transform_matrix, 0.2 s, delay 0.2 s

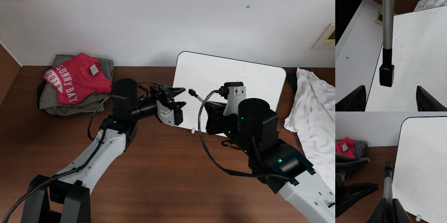R 359 -53 300, 80 43 -42, 30 -89 -34, 9. L 413 18 262, 43 -89 -15, -49 -9 -87, 49. Camera 50 54 811, 49 1 -87, 1 -100 0
right matrix: 0.520 0.303 0.799 0.359 -0.142 -0.892 0.430 -0.053 0.842 -0.337 -0.421 0.300; gripper: 0.009
left matrix: -0.760 -0.488 0.429 0.413 -0.446 -0.090 -0.891 0.018 0.473 -0.868 -0.150 0.262; gripper: 0.049

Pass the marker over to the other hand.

right matrix: 0.617 -0.031 0.787 0.356 -0.606 -0.656 0.449 -0.046 0.502 -0.754 -0.424 0.297; gripper: 0.003
left matrix: -0.786 -0.446 0.427 0.420 -0.452 -0.056 -0.890 0.004 0.421 -0.893 -0.157 0.262; gripper: 0.050
